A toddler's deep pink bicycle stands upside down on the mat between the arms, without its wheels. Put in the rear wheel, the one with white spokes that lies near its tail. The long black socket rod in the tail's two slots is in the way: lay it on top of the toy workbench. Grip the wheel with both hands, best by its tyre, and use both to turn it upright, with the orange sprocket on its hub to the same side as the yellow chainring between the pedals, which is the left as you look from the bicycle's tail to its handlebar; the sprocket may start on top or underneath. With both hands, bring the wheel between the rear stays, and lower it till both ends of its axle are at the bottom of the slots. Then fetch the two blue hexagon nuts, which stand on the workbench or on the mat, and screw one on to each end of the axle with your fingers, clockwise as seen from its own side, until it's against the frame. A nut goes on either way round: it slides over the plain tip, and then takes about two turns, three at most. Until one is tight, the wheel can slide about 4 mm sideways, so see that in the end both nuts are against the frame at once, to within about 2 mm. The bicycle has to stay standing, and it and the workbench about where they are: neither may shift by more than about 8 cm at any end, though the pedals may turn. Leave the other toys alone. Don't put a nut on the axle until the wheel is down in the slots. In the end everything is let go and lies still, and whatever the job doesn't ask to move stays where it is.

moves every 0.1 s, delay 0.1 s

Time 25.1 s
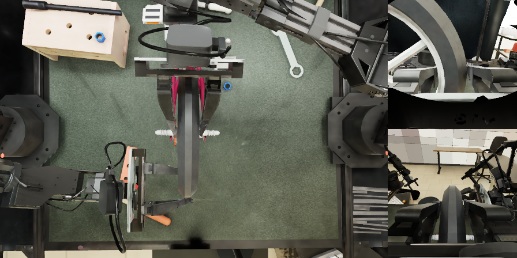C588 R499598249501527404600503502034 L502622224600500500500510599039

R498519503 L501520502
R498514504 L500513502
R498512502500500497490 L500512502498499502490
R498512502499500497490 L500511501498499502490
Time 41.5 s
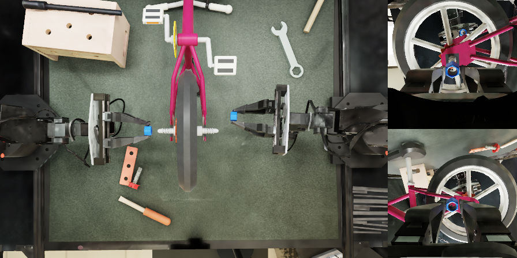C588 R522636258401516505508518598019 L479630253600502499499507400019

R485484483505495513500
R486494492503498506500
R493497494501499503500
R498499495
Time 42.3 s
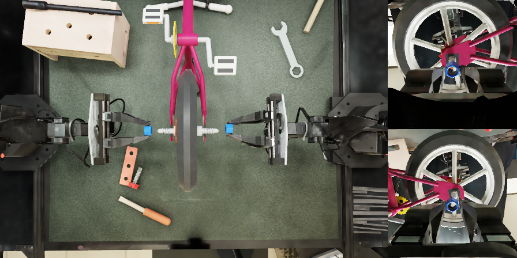C588 R519630252400500501501514599019 L479630253600502499499507400019

hold
hold
hold
hold
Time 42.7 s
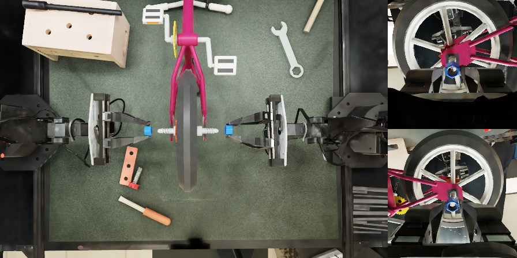C588 R518630252400500500500513599019 L479630253600502499499507400019

R498501499 L502500499
R495500498500499500500 L504498500501499499500
R493501499 L506499499
R492501500 L507499499
R492501502 L508499498
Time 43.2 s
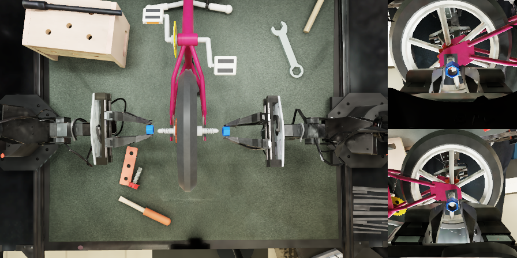C588 R517630251400500500500513599019 L480630254600501501501507400019

R492501502 L508500498
R492501502 L509500498
R491501502 L509500498
R490500502 L509500498
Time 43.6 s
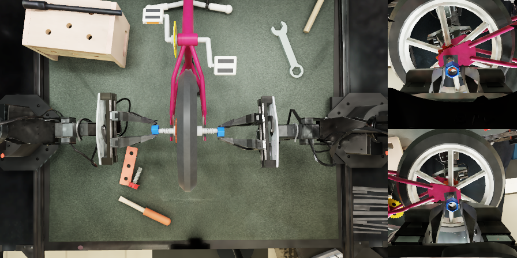C588 R514631251400500499499513599019 L483630253600501501501507400019

R490500502 L509500499
R492500502 L508500498
R493500502 L508500498
R495499501486500500500 L506500499514500500500
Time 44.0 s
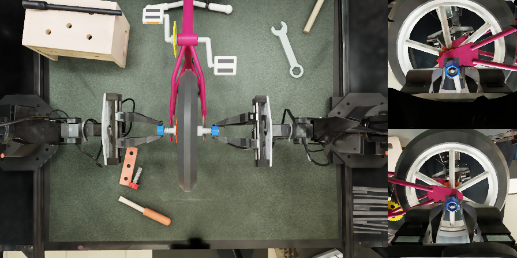C588 R511631251400500500500513599019 L486630253600501500500507400019

R497499500473500500500 L503499499528500500500
R499499500455500501500 L501499500545499499500
R499499500443499501500 L501498500557499499500
R499499500437499500500 L501499500563499499500
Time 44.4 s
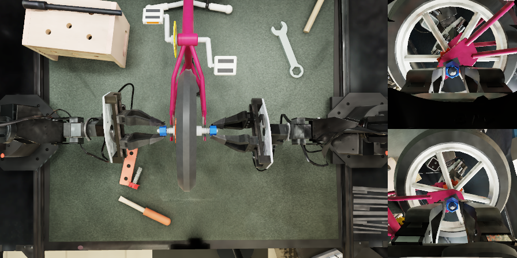C588 R510631252400501500500552585019 L487630253600502501500547412019

R499499500435499500500 L501499499565500500500
R499498500434500500500 L501499500566499500500
R499498500433500501500 L501498499567499499500
R499498501432500501500 L501500500567499499500
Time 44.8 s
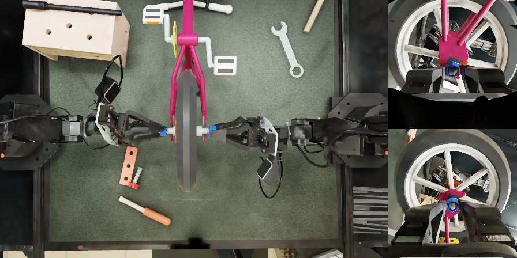C588 R510630252400501499501598518019 L487630252600502502499597477019

R499499501432500500500 L500499500567499500500
R499500501433499500500 L500499500567499500500
R499499501433499500500 L501499499567499500500
R500500502434500500500 L501499500567499500500
